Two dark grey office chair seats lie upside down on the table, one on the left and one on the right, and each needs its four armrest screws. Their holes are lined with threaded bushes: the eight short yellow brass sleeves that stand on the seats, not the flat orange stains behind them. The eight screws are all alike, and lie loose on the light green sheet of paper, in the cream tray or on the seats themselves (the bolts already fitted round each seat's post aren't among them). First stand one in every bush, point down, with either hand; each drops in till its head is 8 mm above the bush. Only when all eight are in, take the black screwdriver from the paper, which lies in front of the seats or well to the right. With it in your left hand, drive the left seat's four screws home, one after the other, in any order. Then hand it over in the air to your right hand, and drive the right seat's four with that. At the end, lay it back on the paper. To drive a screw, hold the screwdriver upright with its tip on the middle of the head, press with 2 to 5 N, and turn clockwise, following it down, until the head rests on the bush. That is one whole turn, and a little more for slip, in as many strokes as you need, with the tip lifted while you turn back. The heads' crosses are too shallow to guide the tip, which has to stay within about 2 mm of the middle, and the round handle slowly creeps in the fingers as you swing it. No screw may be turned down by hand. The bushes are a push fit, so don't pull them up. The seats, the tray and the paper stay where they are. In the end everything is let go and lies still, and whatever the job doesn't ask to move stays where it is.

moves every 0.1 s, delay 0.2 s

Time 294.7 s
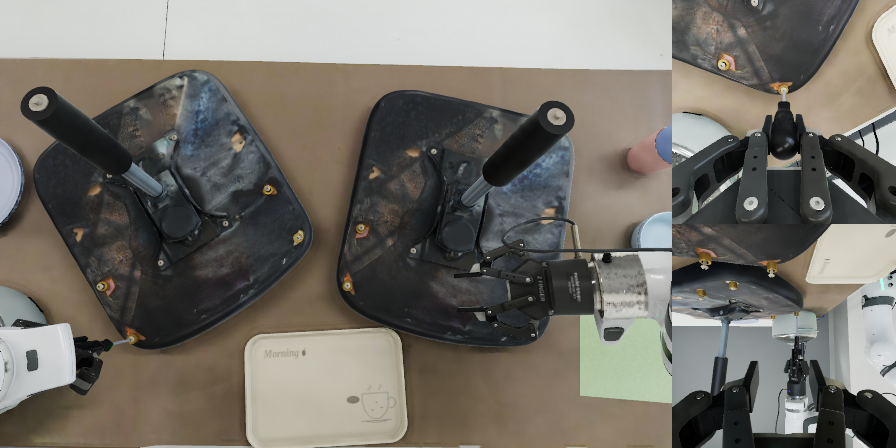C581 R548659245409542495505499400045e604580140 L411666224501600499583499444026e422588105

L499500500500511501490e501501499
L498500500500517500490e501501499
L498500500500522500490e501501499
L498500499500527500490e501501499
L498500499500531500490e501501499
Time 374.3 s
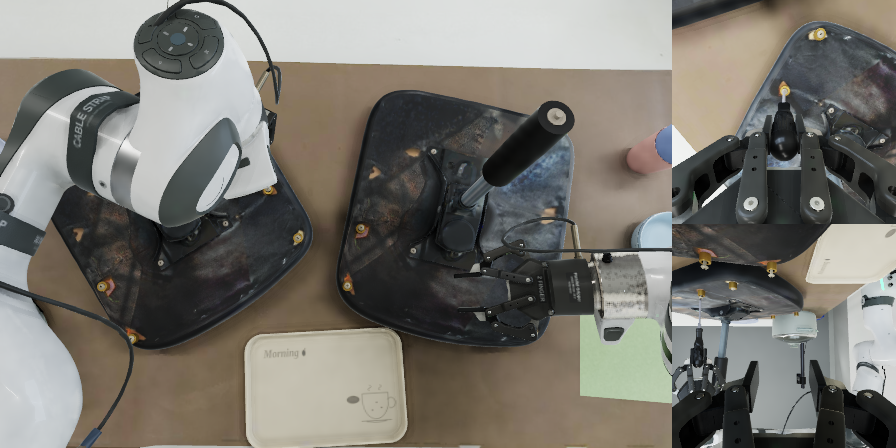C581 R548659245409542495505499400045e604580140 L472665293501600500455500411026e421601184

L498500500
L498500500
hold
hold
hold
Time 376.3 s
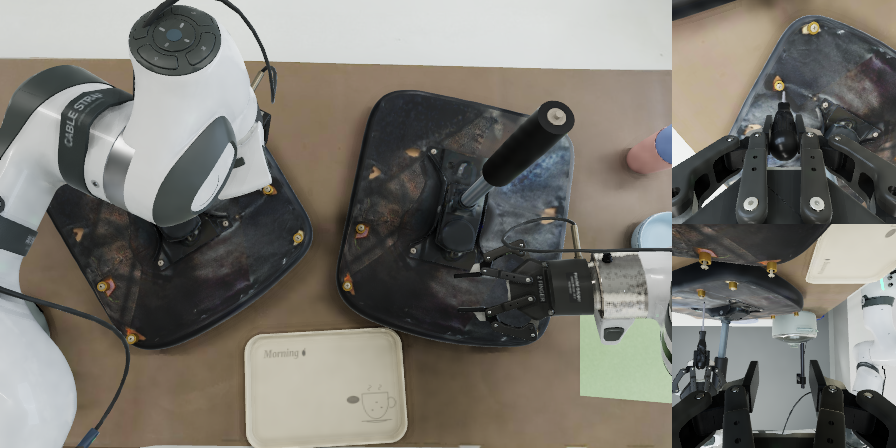C581 R548659245409542495505499400045e604580140 L469664292498600499455498411026e421601184

L504497502
L503500501
L503503501
L503503501
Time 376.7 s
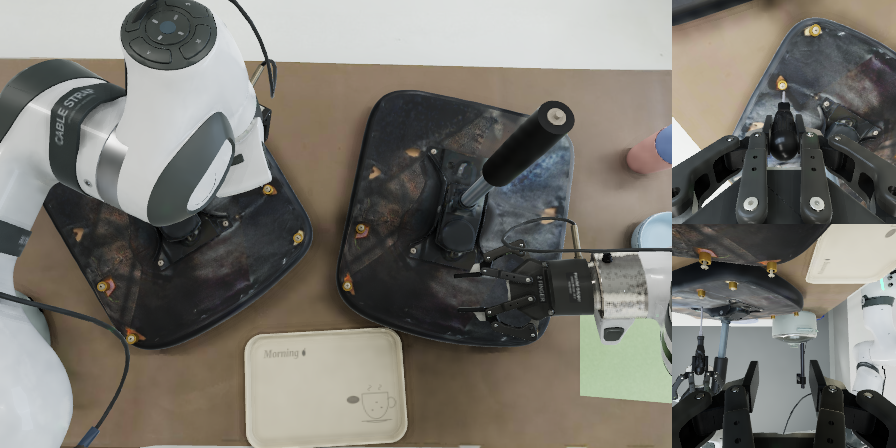C581 R548659245409542495505499400045e604580140 L470661293499600500455500411026e421601184

L503503501
L503503501
L503502501
L502500501
L502499500
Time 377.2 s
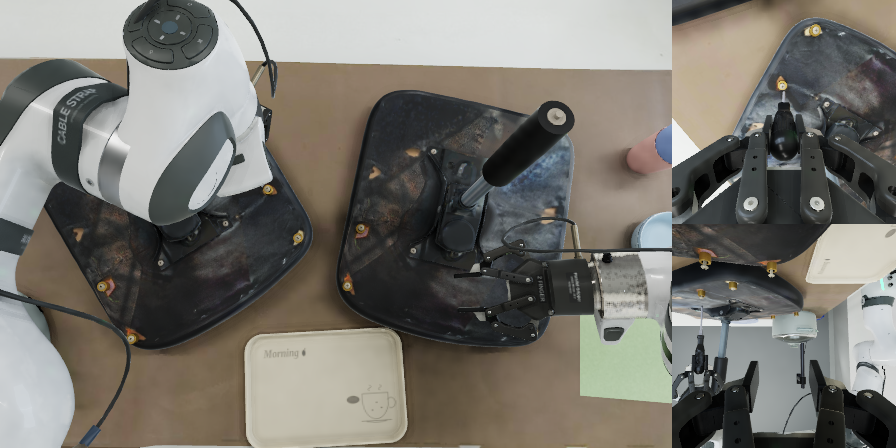C581 R548659245409542495505499400045e604580140 L470662293499600500454499411026e421601185

hold
hold
hold
hold
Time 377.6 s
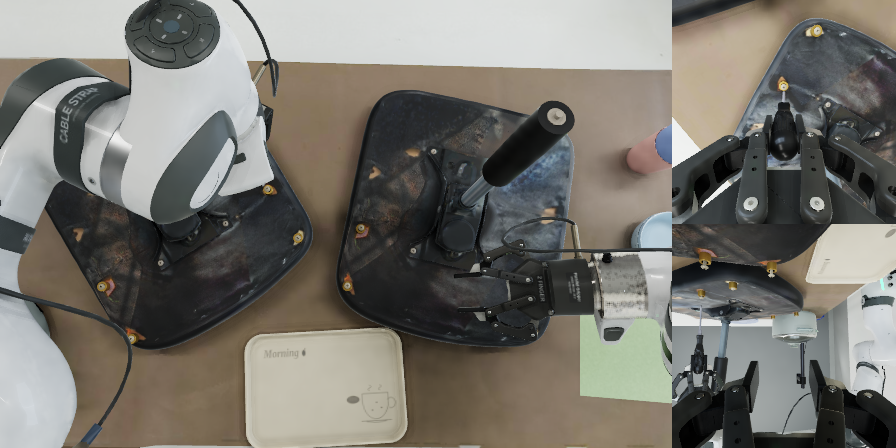C581 R548659245409542495505499400045e604580140 L471662293499600500454500411026e421601185

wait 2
Le500500500
L499500500500498500490e500500500
L499500500500496500490e500500500
L499500500500494500490e500500500
L499501500500492500490e500500500
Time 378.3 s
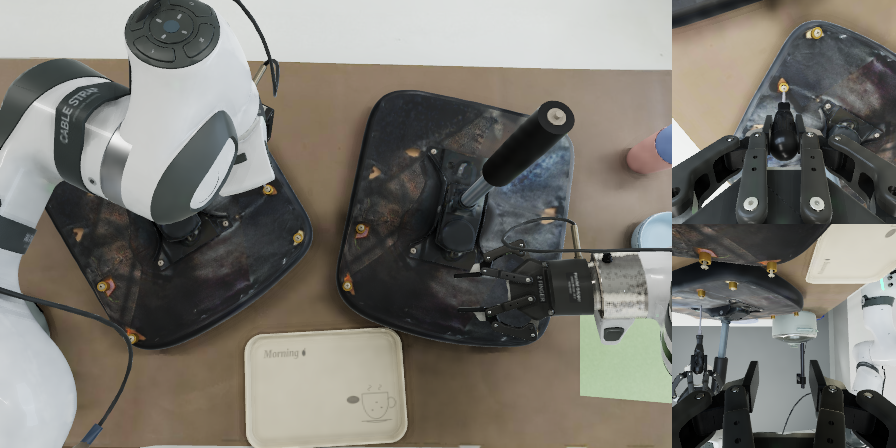C581 R548659245409542495505499400045e604580140 L471661293500600500455500411026e421601185

L498501500500490500490e500500500
L498501500500487500490e500500500
L498501500500485500490e500500500
L498501500500483500490e500500500
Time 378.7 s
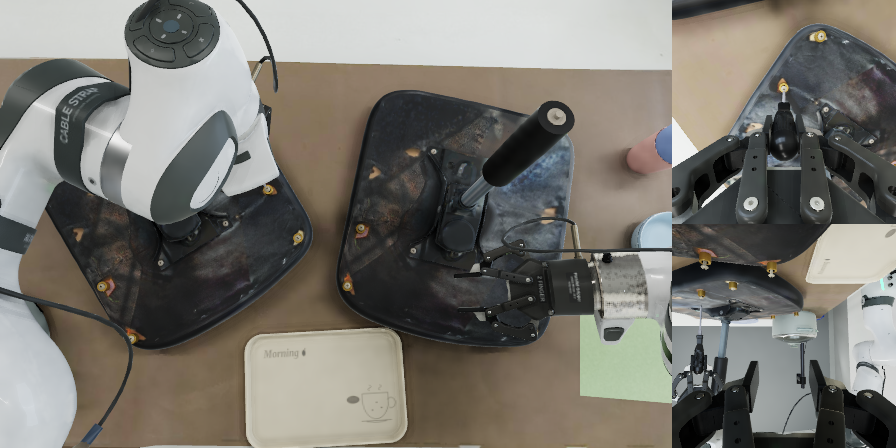C581 R548659245409542495505499400045e604580140 L471661293500600500463500407026e421601185

L498501500500482500490e500500500
L498501500500480500490e500499499
L498501500500478501490e500499499
L498501500500477501490e500499499
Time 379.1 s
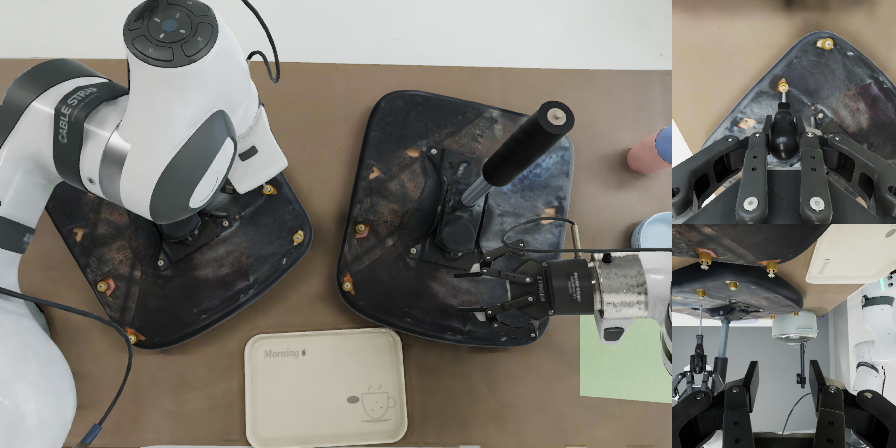C581 R548659244409542495505499400045e604580140 L471661293500600499480500402026e421601185

L498501500500475501490e500499499
L498502500500474501490e499499499
L498502500500472501490e499499499
L498502500500471501490e499499499
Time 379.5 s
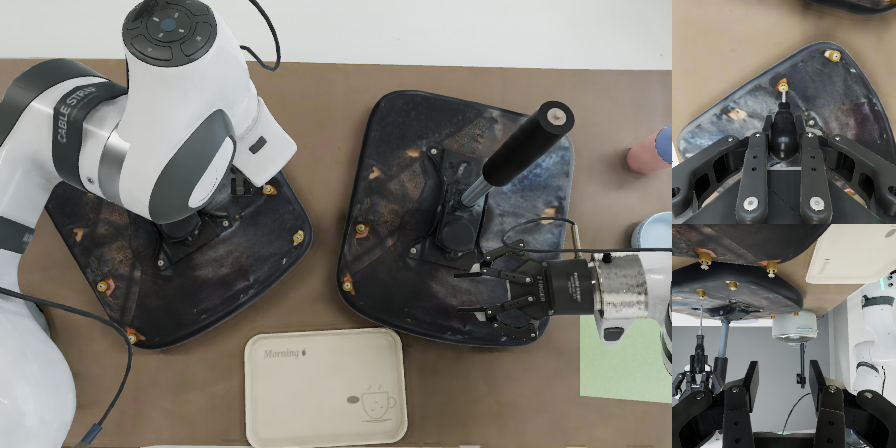C581 R548659244409542495505499400045e604580140 L471662293500600499505499400026e421601185

L498502500500470501490e499499499
L498502500500469501490e499499499
L498502500500468501490e499499499
L498503500500467501490e499498499
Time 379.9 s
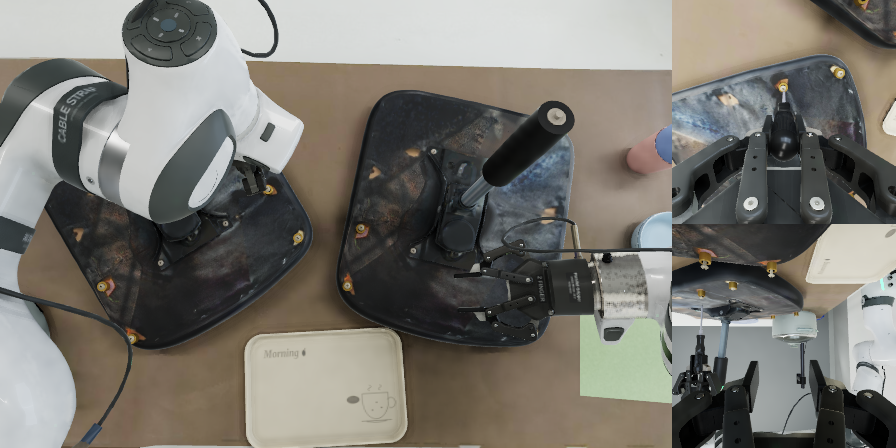C581 R548659244409542495505499400045e604580140 L471662293500600499535499406026e421601185

L497503500500466501490e499498498
L497503500500465501490e499498498
L497503500500465501490e499498498
L497503500500464501490e499498498
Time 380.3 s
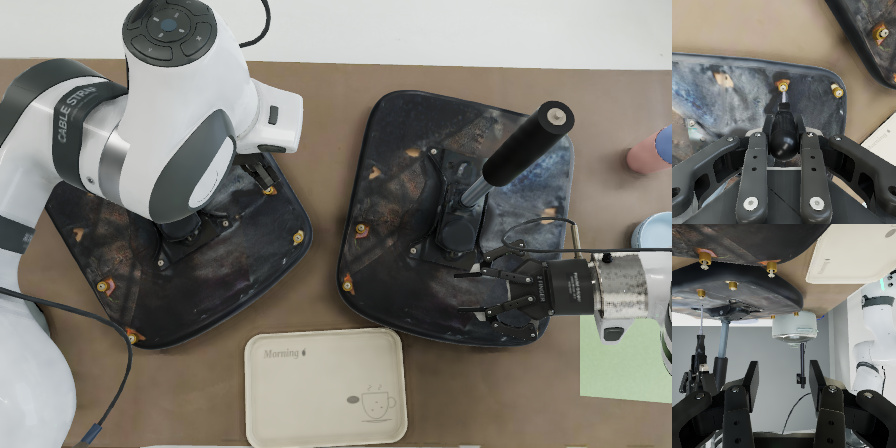C581 R548659244409542495505499400045e604580140 L471662293500600499565499424026e421601185

L497503500500464501490e498498498
L497504500500463501490e498498498
L497504500500463501490e498498498
L496504500500463501490e498497498
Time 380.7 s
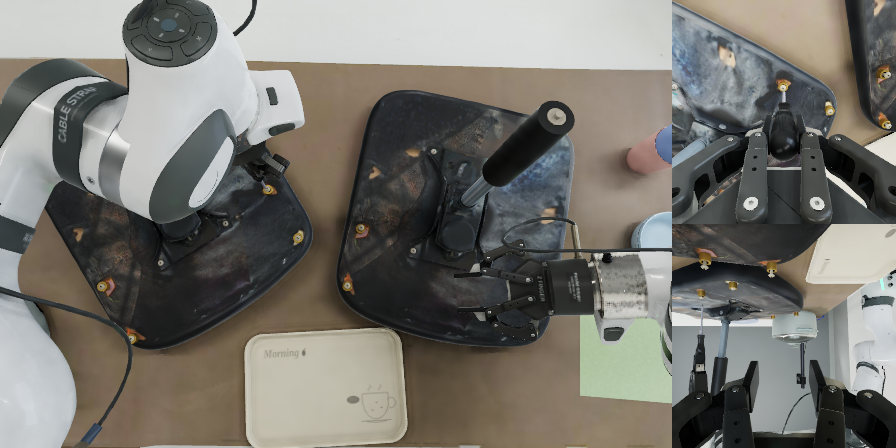C581 R548659244409542495505499400045e604580140 L471662293500600499589500454026e421601185

L496504500500463501490e498497497
L496504500501463501490e498497497
L496504500501463501490e498497497
L496504500501463501490e498497497
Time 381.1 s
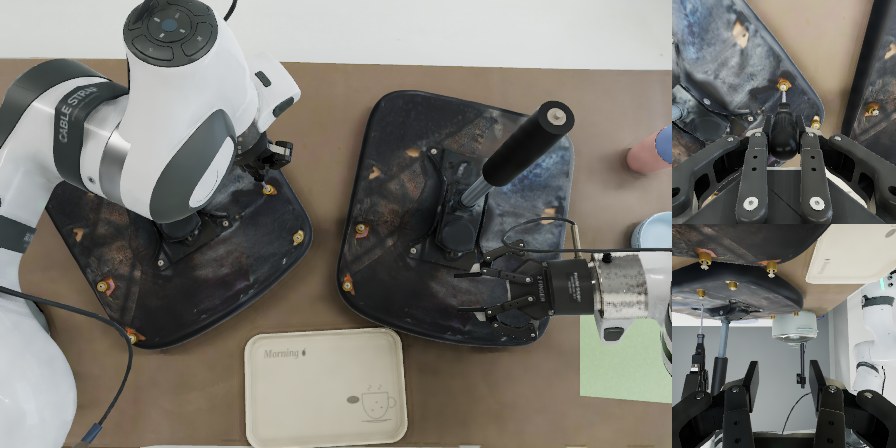C581 R548659244409542495505499400045e604580140 L471662293500600499600500492026e421601185

L495504500501463501490e497497497
L495504500501463501490e497496497
L495504500501464501490e497496497
L495505500501464501490e497496496
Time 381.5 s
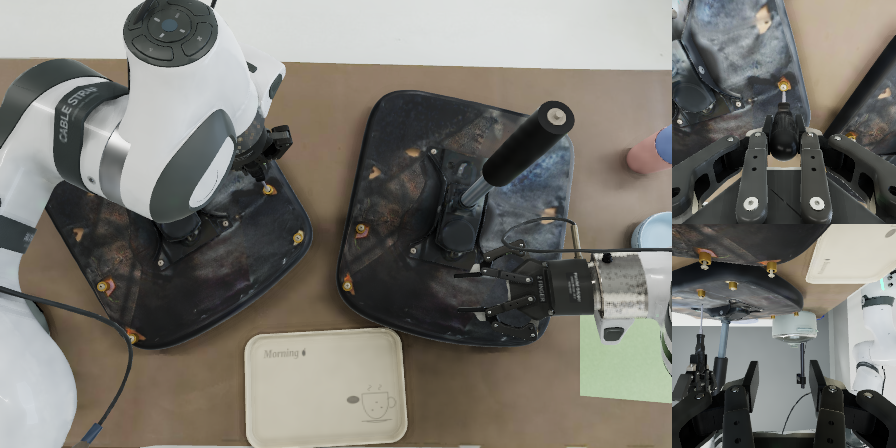C581 R548659244409542495505499400045e604580140 L472662293500600499595500531026e421601185

L495505500501465501490e497496496
L495505500501466501490e497496496
L495505500501466501490e497496496
L494505500501467500490e497496496
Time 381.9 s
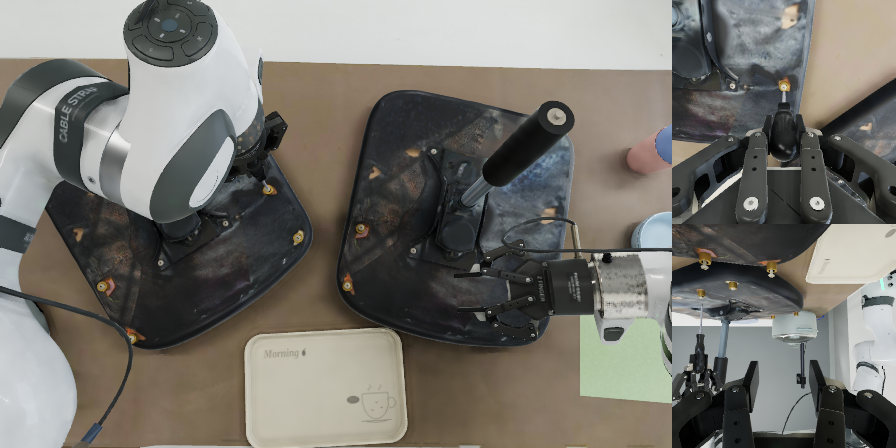C581 R548659244409542495505499400045e604580140 L472662293500600499577501564026e421601185

L494505500501468500490e497496496
L494505500501469500490e497496496
L495505500501470500490e497495496
L496505499501471500490e497495496
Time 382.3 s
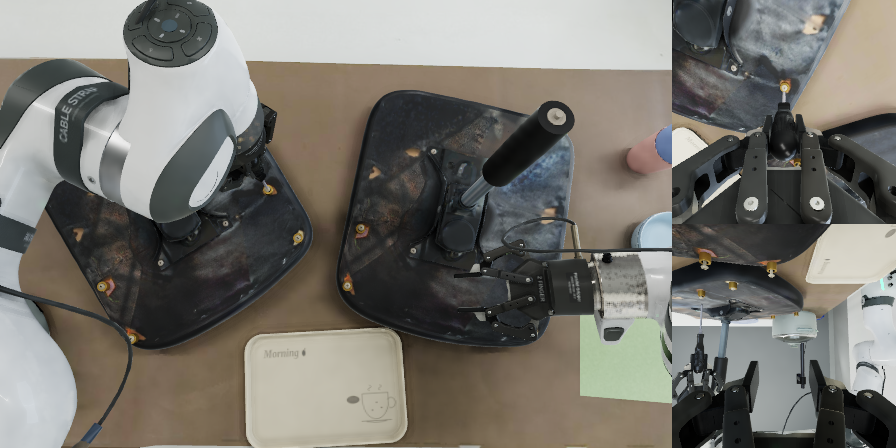C581 R548659244409542495505499400045e604580140 L471662293500600499550501587026e421601185

L496505499501473500490e497495496
L496504499501474500490e497495495
L496504500501476500490e497495495
L496504500501477500490e496495495
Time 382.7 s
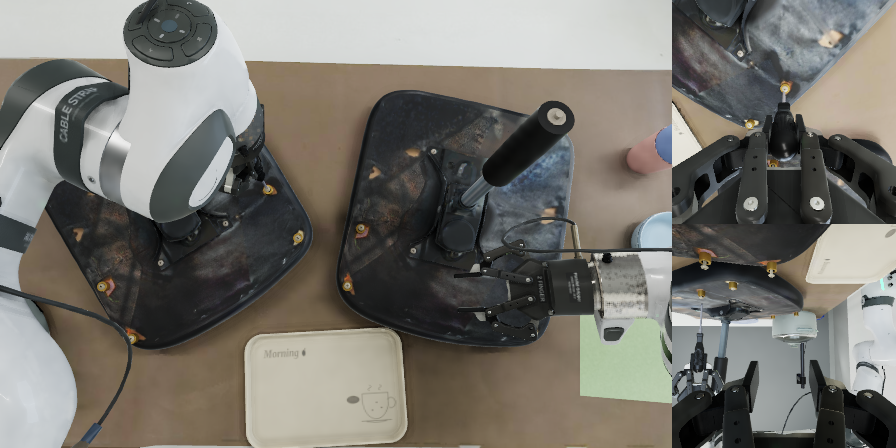C581 R548659244409542495505499400045e604580140 L471662293500600498522501598026e421601185

L496504500501479500490e496495495
L496504500501480500490e496495495
L496504500501482500490e496495495
L496504500501484500490e496495495
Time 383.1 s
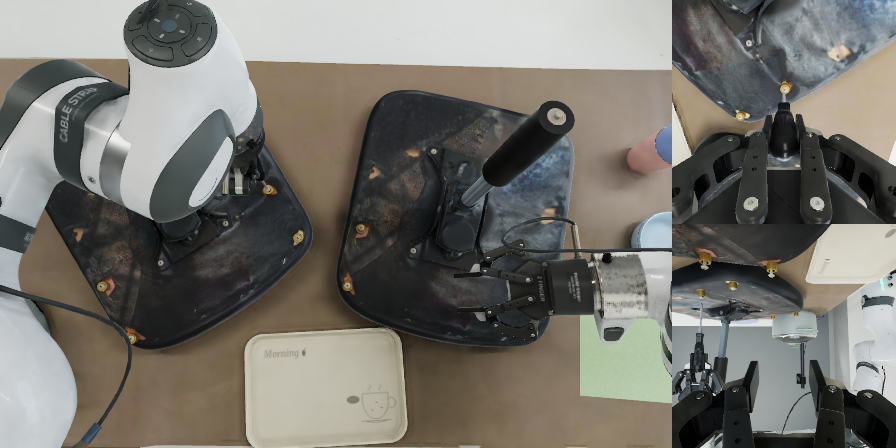C581 R548659244409542495505499400045e604580140 L471663293500600498498502600026e421601185

L496504500501487500490e496495495
L495504500501489500490e496495495
L495505500501491500490e496495495
L496505500501493500490e496495495
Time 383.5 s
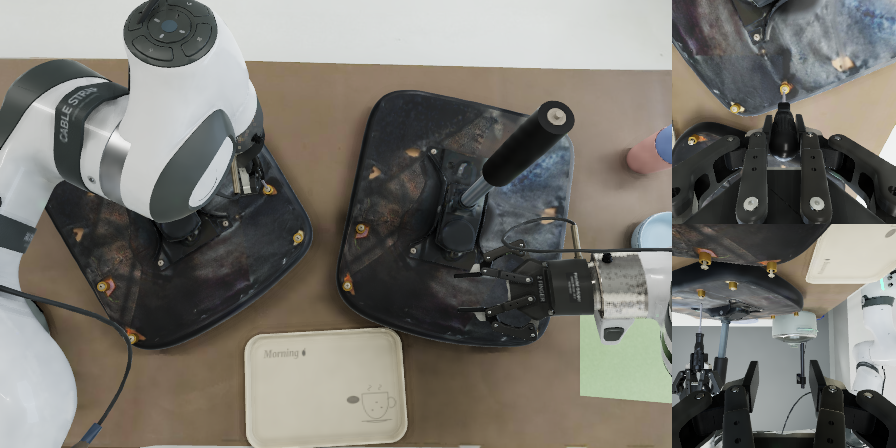C581 R548659244409542495505499400045e604580140 L471663293500600498482501598026e421601185

L496505499501495500490e496495495
L496504500501497500490e496495495
L496504500
L496504500
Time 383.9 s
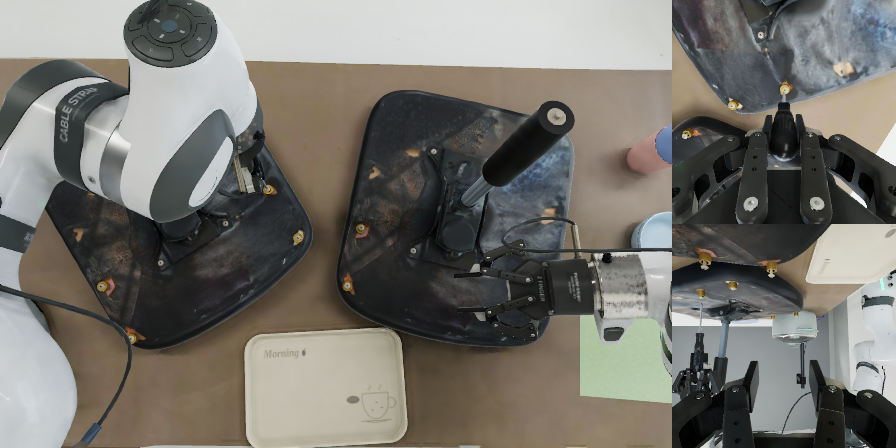C581 R548659244409542495505499400045e604580140 L471663293500600498475502597026e421601185

L496504500
L496503499
L497502498
L498499497
